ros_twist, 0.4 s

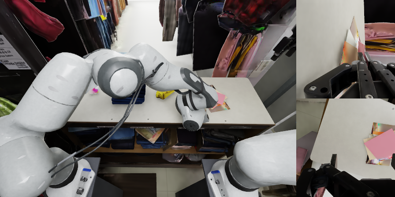R 429 -588 338, 0 0 -100, -34 94 0, 87. L 451 -333 44, 82 -45 -35, 31 -17 94, 4. Camera -106 2 705, 63 2 -78, 1 -100 -1

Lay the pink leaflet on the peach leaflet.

right_twist: {linear: {x: 0.000, y: 0.000, z: 0.000}, angular: {x: 0.00, y: 0.00, z: 0.00}}
right_gripper: {position: 0.088}
left_twist: {linear: {x: -0.008, y: 0.016, z: -0.023}, angular: {x: 0.12, y: 0.23, z: 0.01}}
left_gripper: {position: 0.022}
